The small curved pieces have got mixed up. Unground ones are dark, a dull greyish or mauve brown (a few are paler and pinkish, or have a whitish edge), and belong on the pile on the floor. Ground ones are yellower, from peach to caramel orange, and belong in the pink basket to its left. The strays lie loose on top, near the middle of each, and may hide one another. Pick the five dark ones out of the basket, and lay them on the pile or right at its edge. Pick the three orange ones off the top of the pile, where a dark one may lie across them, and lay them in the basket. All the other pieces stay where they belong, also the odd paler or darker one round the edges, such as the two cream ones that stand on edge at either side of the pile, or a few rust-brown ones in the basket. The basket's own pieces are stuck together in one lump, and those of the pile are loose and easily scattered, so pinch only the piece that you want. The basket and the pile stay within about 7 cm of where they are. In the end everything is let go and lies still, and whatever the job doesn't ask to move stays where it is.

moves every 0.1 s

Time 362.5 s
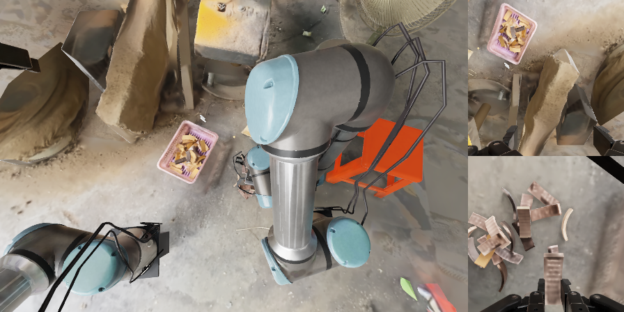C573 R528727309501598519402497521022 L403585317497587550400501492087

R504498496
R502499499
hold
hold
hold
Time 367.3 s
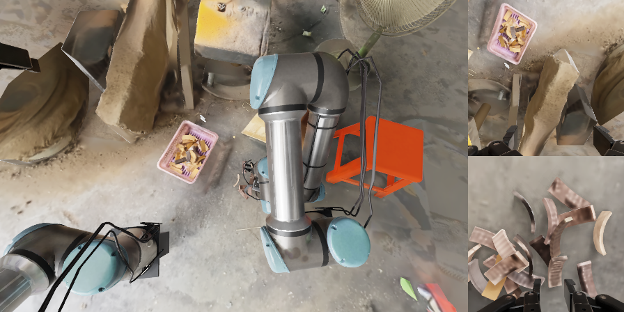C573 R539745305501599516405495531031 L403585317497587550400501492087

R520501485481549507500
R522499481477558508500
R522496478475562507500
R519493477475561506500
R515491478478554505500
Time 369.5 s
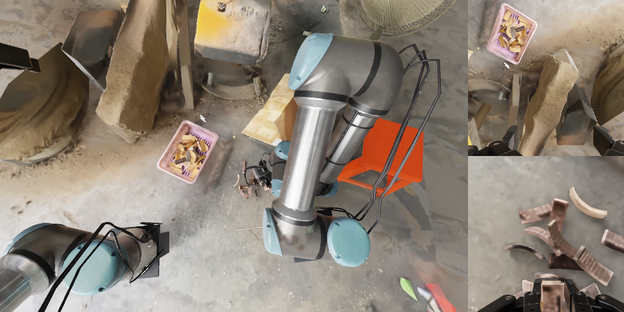C573 R546750295490598483464512593031 L403585317497587550400501492087

R500503498
hold
hold
hold
hold
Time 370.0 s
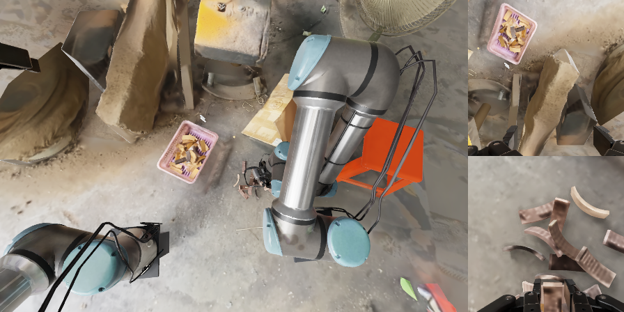C573 R546751295490598483464512592031 L403585317497587550400501492087

hold
R500499500500500500469
R500499500500500500469
R500499501500500500469
hold
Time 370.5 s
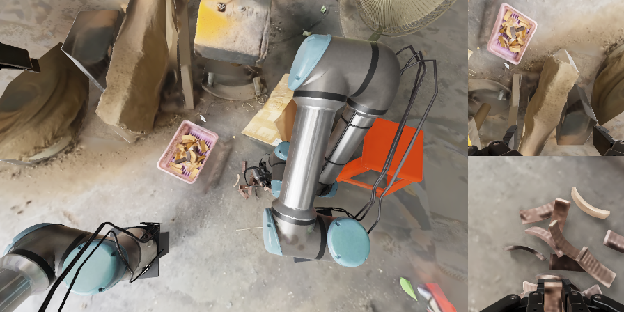C573 R546751294490598483464512592023 L403585317497587550400501492087

R499494502500500500477
R498488502500500500479
R494488505501495498479
R491490508502490497479
R490494509503487496490
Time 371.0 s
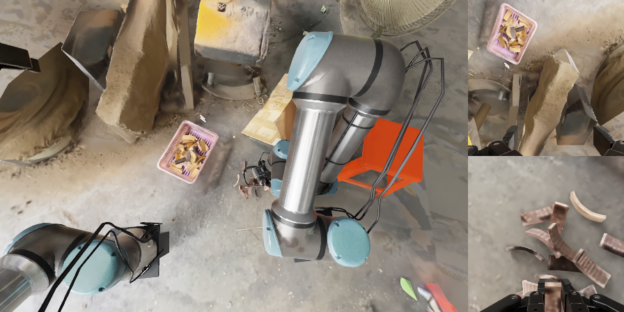C573 R545748295491598483461512591022 L403585317497587550400501492087

R489497511504485495490
R490499511504485495490
R490500511503485495490
R491500510503486495490
R493500508502490496490
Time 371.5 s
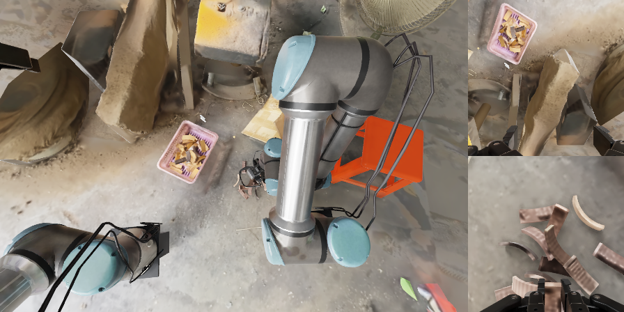C573 R543747298498599486449511585022 L403585317497587550400501492087

R494502507502491497490
R494503506502491497490
R494504506502491497490
R495504505502491497490
R495505505502491497490
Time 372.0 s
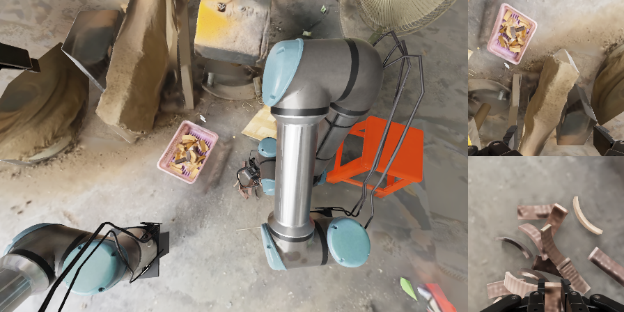C573 R541748300503599488441511580022 L403585317497587550400501492087

R496505504502492497490
R497504503501494498490
R498504502501496499490
R498504501
R499505501
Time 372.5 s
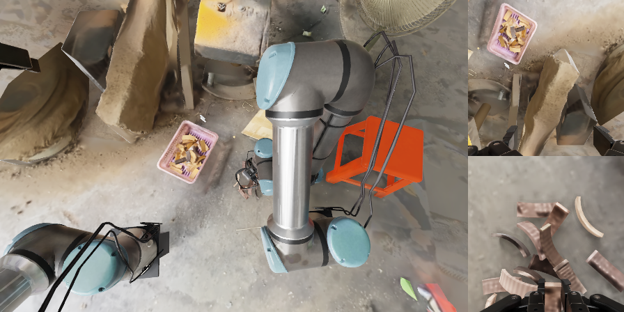C573 R540749301506599490436512576022 L403585317497587550400501492087

R499505500
R500506500
R500506500
R500506500
R500505500
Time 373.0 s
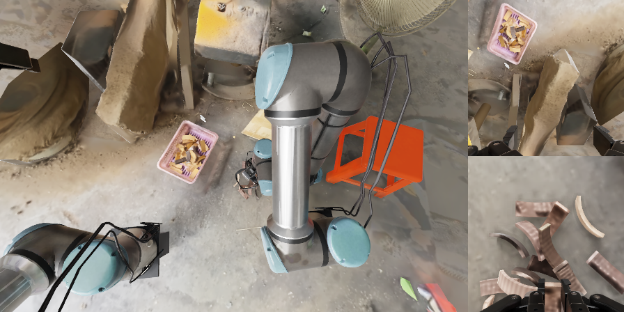C573 R540750301506599490436511576022 L403585317497587550400501492087

R500505500
R500505500
R500505500
R500506500
R500505500
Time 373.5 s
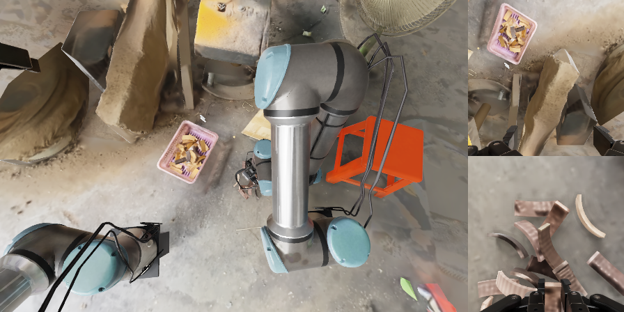C573 R540751301506599490436511576022 L403585317497587550400501492087

R500504500
R500503500
R500502500
hold
hold
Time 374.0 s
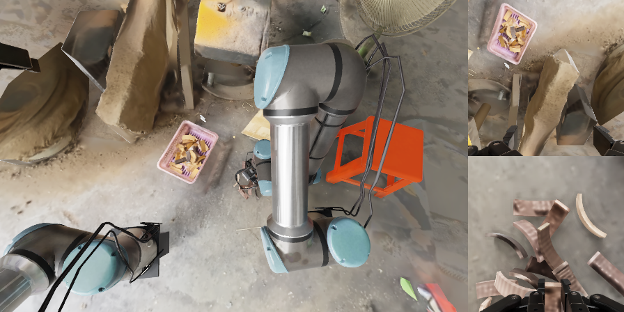C573 R540752301506599490436511576022 L403585317497587550400501492087

hold
hold
hold
R500500500500500500514
R500499500500500500510
R500499500500500500510
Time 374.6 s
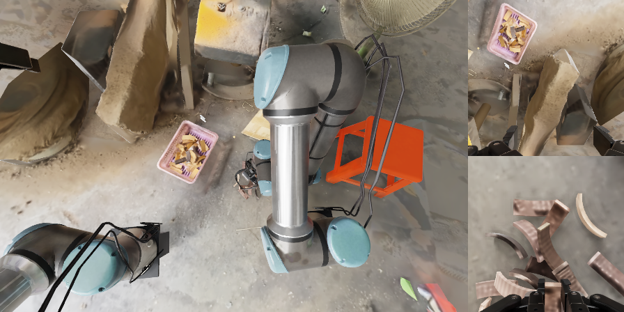C573 R540752301506599490436511576022 L403585317497587550400501492087

R500499500500500500510
R499493501500500500510
R499487501
R499487501
R499483501
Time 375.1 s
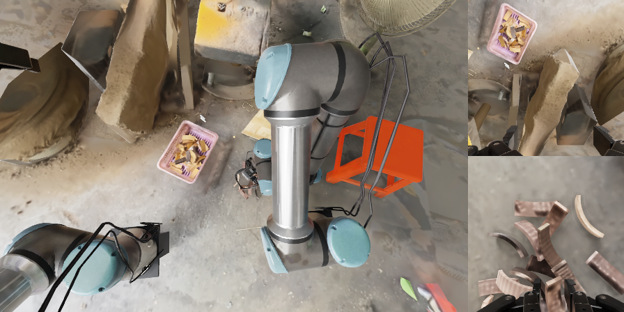C573 R539750302506599490436511576032 L403585317497587550400501492087

R499481501
R499483501
R499487501
R500492500
R500495500
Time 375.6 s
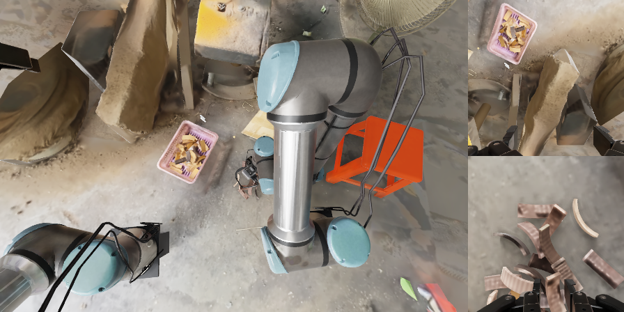C573 R539746302506599490436512576032 L403585317497587550400501492087

R500498500
hold
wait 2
R502500500499499500500
R506501500498498502500
R513503501497496504500
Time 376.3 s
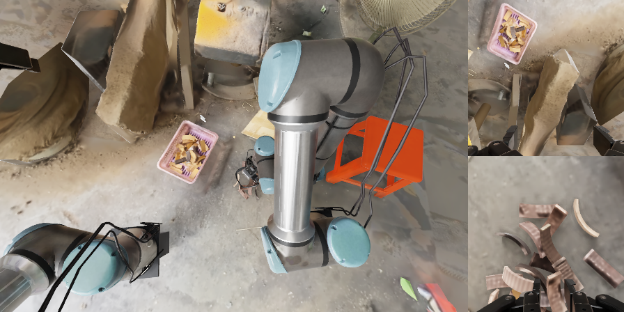C573 R540745302505599489436512576032 L403585317497587550400501492087

R520505501495493508500
R527507500494491511500
R532508499494489514500
R535508499495488517500
R536507498496488519500
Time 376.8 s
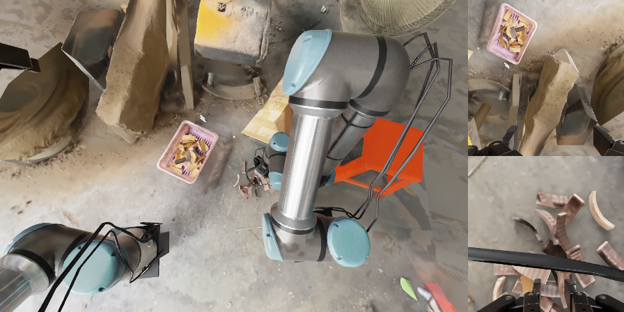C573 R548747302495599484428508569032 L403585317497587550400501492087

R535506499498488520500
R532505498500489520500
R528504499502490519500
R523503499503492516500
R517502499503494512500
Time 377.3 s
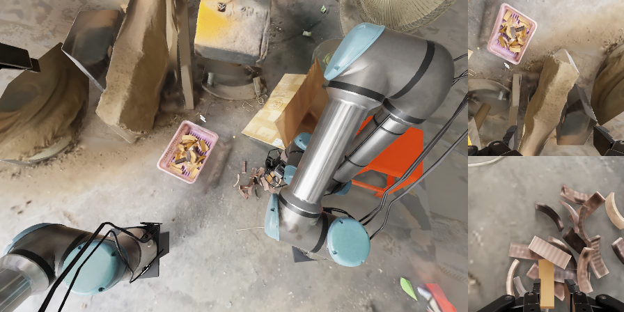C573 R557748302478596482420493560032 L403585317497587550400501492087

R511501499503496508500
R506501499502498505500
R503501499
hold
hold
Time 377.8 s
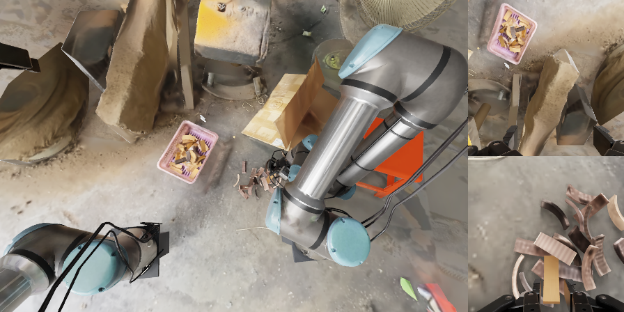C573 R560748302473595484420487558032 L403585317497587550400501492087

hold
hold
hold
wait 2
R499502500502500498500
R498505499503501497500
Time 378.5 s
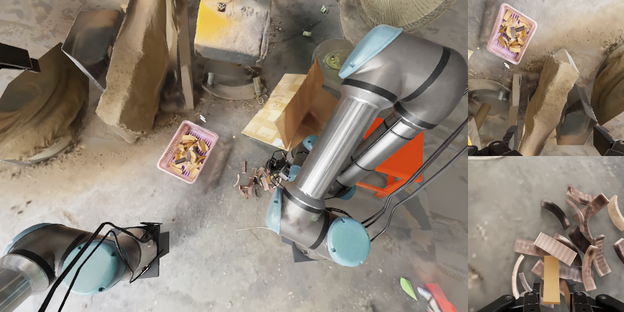C573 R560749302473595484420487558032 L403585317497587550400501492087

R498507498505501496500
R498508498505501495500
R498508498504501496500
R498508498503501497500
R498507498
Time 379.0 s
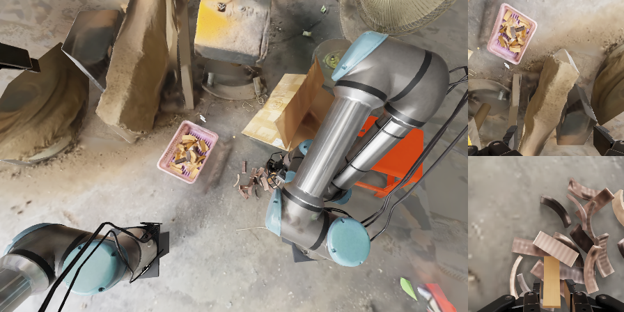C573 R559751302477597489420488558032 L403585317497587550400501492087

R498507499
R499506499
R499505499
R500505500
R500504500
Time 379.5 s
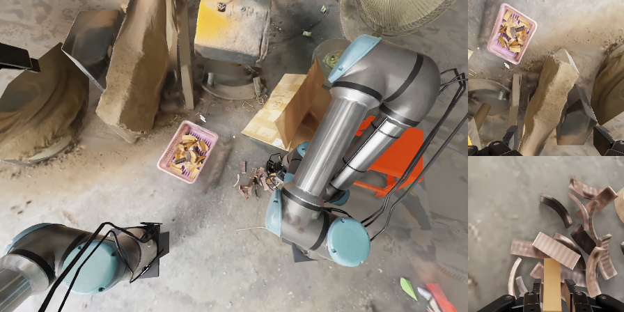C573 R558753301477597489420488558032 L403585317497587550400501492087

R500504500
R499504500
R499504500
R499504500
R500504500
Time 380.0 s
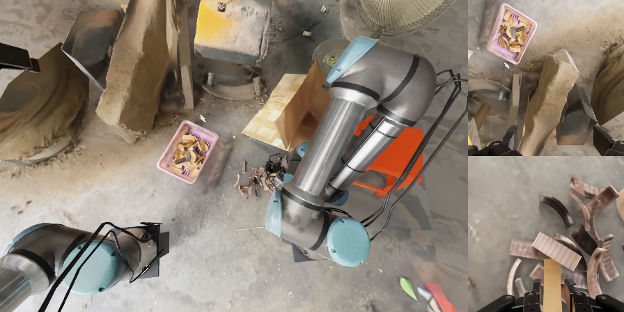C573 R558754301477597489420488558032 L403585317497587550400501492087

R500504500
R500504500
R500505501
R499505501
R500504501
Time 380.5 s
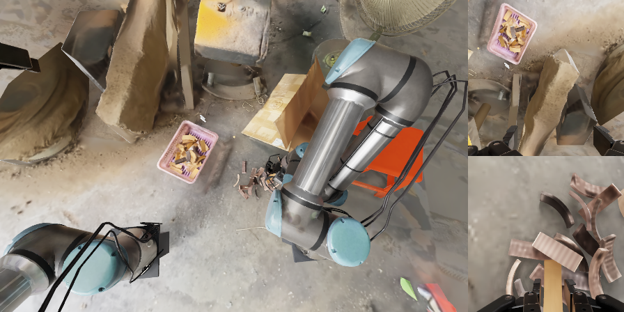C573 R558755301477597489420488558032 L403585317497587550400501492087

R500502501
hold
hold
hold
R500500500500500500469
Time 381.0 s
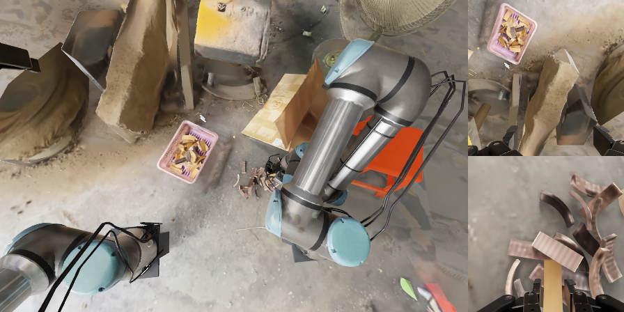C573 R558755301477597489420488558032 L403585317497587550400501492087

R500500500500500500469
R500500500500500500469
hold
R504496502500500500477
R507491504500500500479
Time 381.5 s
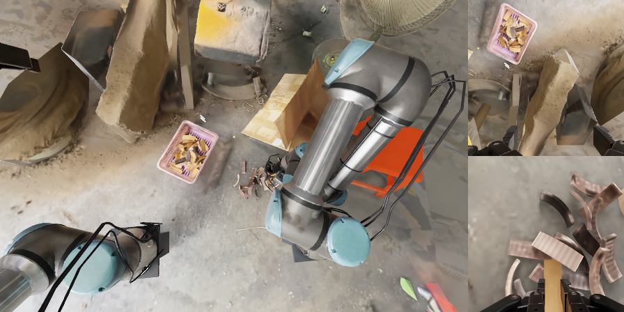C573 R558755301477597489420488558022 L403585317497587550400501492087

R507485504500500500479
R506480503500500500479
R504483502
R502481501
R501480500
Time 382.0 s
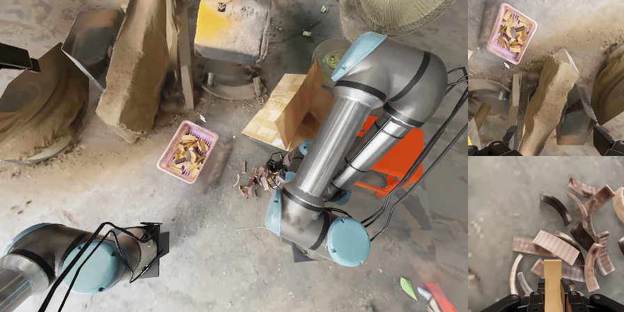C573 R559751302477597489420488559022 L403585317497587550400501492087

R501483500
R500482499
R500480499
R500483499
R498482498501500498490
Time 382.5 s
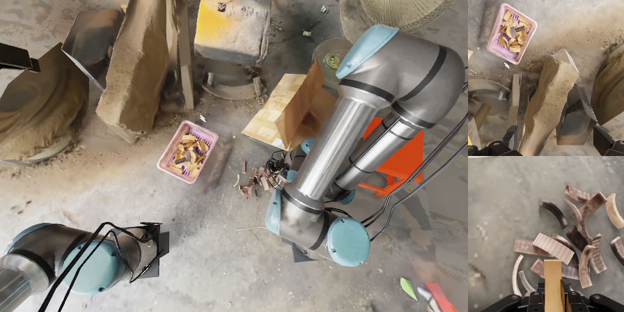C573 R559745302477597490420488559022 L403585317497587550400501492087

R496482497502500496490
R495485497502500496490
R493485496503500493490
R490485495504500491490
R491488495504500492490
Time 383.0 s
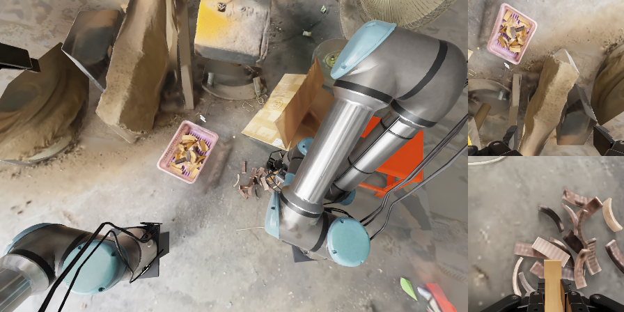C573 R557741301483598492419491558022 L403585317497587550400501492087

R491490495504500492490
R492492496503500493490
R493494496503500494490
R494495496502500495490
R494496497502500495490
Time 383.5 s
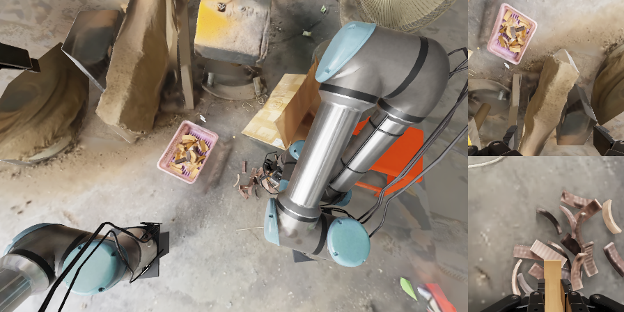C573 R555738300489599495419494558022 L403585317497587550400501492087

R495496497502500496490
R496497497502500496490
R496497497502500496490
R496497497501500497490
R496498497501500497490
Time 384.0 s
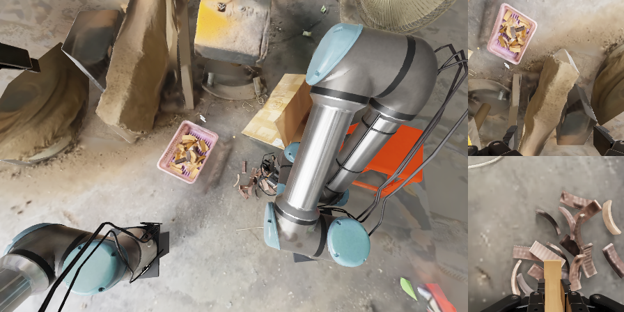C573 R554737299494600497419496558022 L403585317497587550400501492087

R497498497
R497498498501500497490
R497498498
R497497498501500497490
R497497498
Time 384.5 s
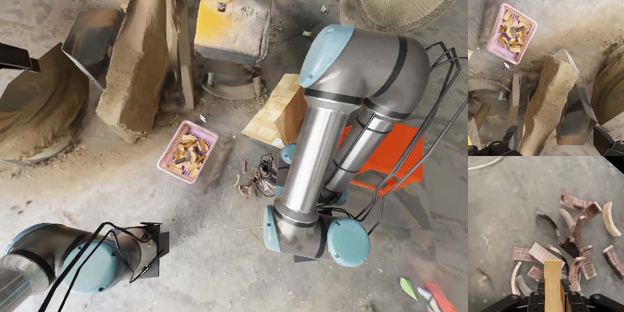C573 R552737299496600498418498558022 L403585317497587550400501492087

R498497498501500497490
R498497498
R498497498502500497490
R497497498502500497490
R498498499
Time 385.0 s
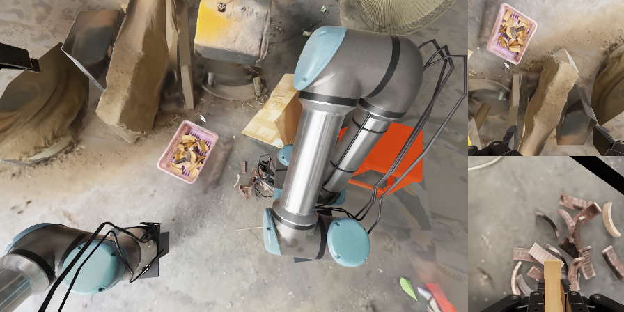C573 R552736298499600500418499558022 L403585317497587550400501492087

R498499498
hold
hold
hold
hold
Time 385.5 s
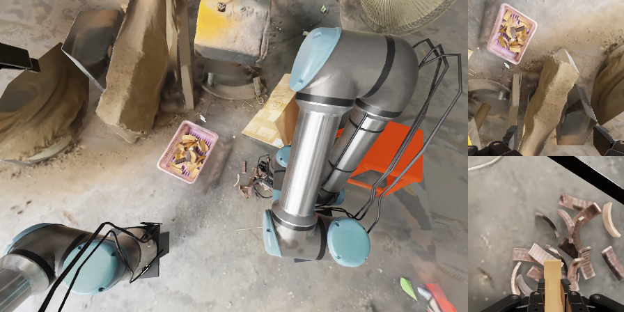C573 R551736298500600500418500558022 L403585317497587550400501492087

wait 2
R500500500500499500490
R499501502500497500490
R498503505500493500490
R496505508500489500490
R494507512500484500490
R491508515500480500490
R489509519500475500490
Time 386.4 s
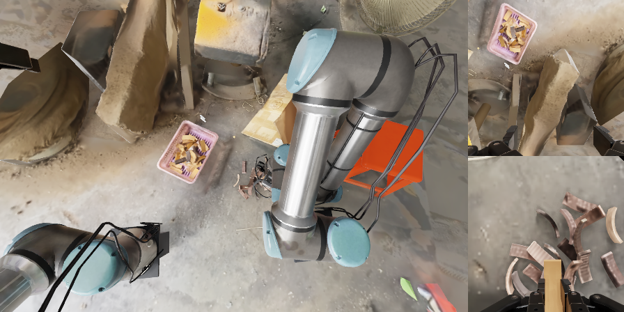C573 R550738300500600500412500547022 L403585317497587550400501492087

R486510522500471500490
R483511525500467500490
R480511528500463500490
R477511530500459500490
R474511533500456501490
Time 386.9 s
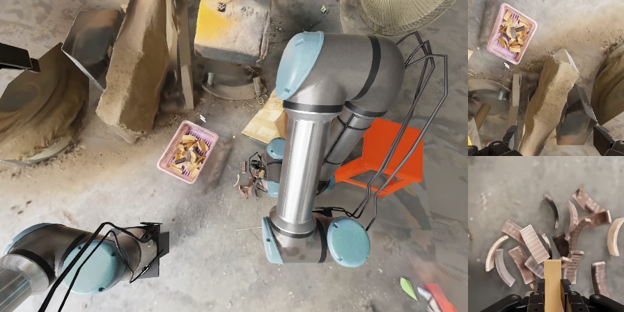C573 R545741306500600499402500518022 L403585317497587550400501492087

R470510535500453501490
R466508536500450501490
R461507537501447501490
R457504538501445500490
R453502538501444500490
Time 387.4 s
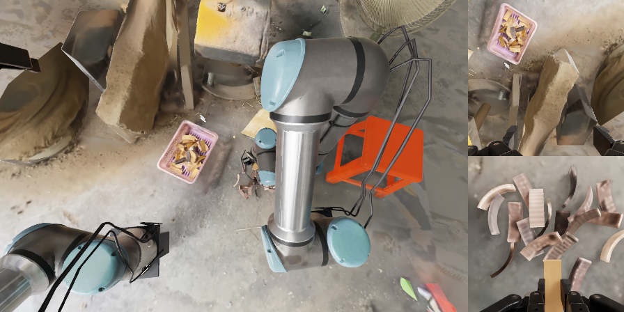C573 R534744317500600499408500462022 L403585317497587550400501492087

R450499538501442500490
R446497538500441500490
R443494536500440500490
R439491534500440500490
R436487532500440500490
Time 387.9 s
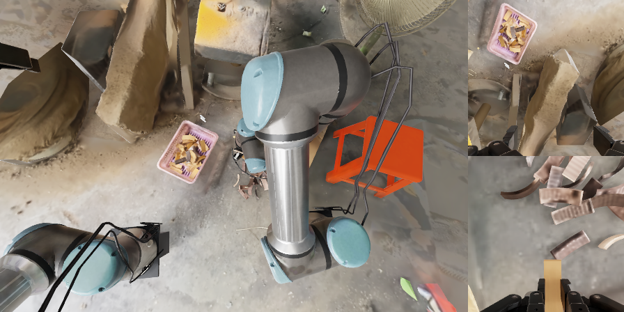C573 R518743328500600499447500415022 L403585317497587550400501492087

R434484529500440501490
R432481526500440501490
R430479523500441501490
R429476519500441501490
R429474516501443500490
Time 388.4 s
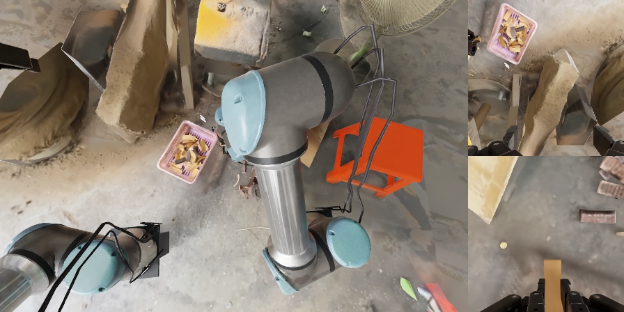C573 R501739335500600499500499400022 L403585317497587550400501492087

R429472512501444500490
R430471509501446500490
R433470505500449500490
R435469502500451500490
R438469500500454500490
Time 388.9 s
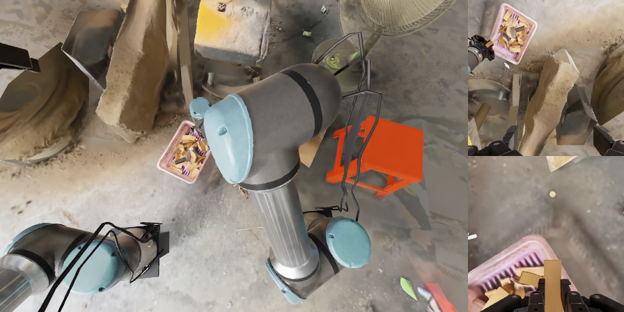C573 R478731338500600499558499419022 L403585317497587550400501492087

R442469497500457501490
R446470496500460501490
R451472495500464501490
R456474494500468501490
R462477494500472500490
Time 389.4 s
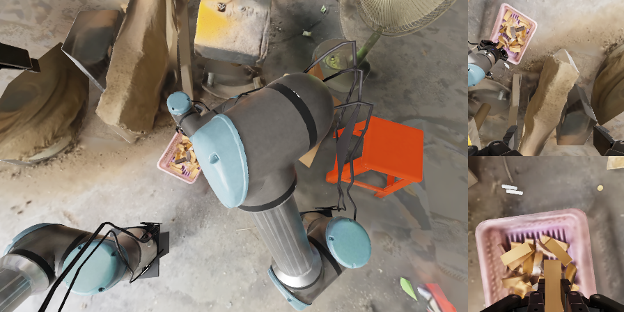C573 R463723336500600499586499449022 L403585317497587550400501492087

R468480494500477500490
R475483495501482500490
R482487497501487500490
R488491498501492501490
R493494500500495501490
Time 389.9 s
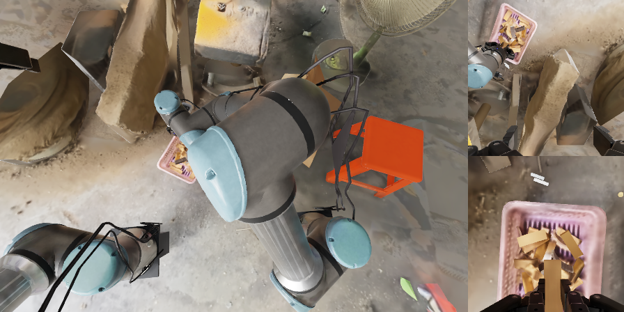C573 R456719335500600500593499464022 L403585317497587550400501492087

R496496500
R497497501
R498497501
R498497501
R499498501
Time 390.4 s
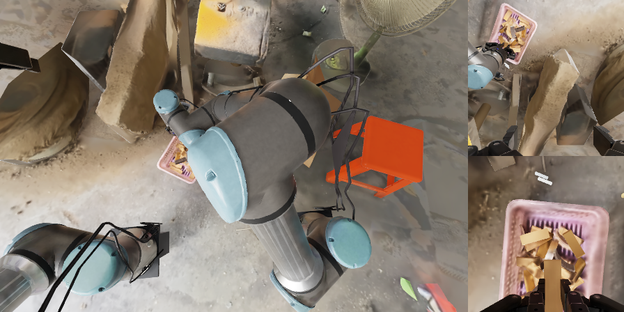C573 R455718335500600499594500467022 L403585317497587550400501492087

hold
hold
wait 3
R493518504500505499490
R478559511500515499490
R466602514500525499490
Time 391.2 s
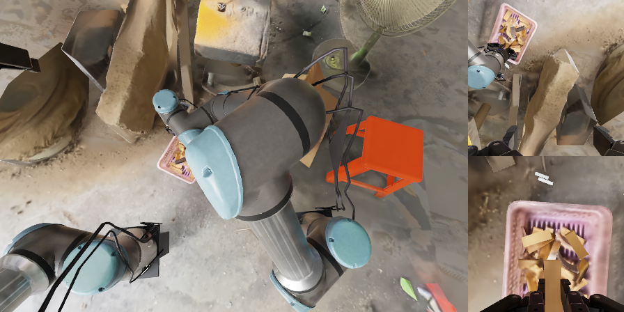C573 R453722336500600500593500462022 L403585317497587550400501492087

R469595512500523500490
R472595508500522500490
R482567503500515500490
R489544501500510500490
R494525499500505500490
